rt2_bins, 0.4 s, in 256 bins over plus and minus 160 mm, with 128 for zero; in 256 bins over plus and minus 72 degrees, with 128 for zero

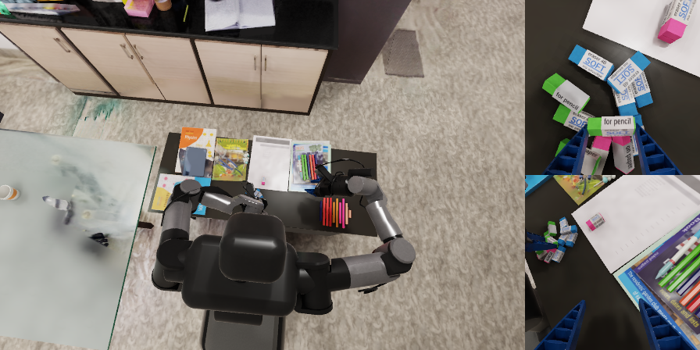R 373 -255 168, 15 61 -78, 82 -52 -24, 54. L 288 -4 34, 36 1 -93, 36 -92 12, 43. Camera 63 -47 1266, 30 2 -95, 10 -100 1

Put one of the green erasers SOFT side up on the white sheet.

0 128 128 128 128 128 128 119 141 132 151 116 134 142 173
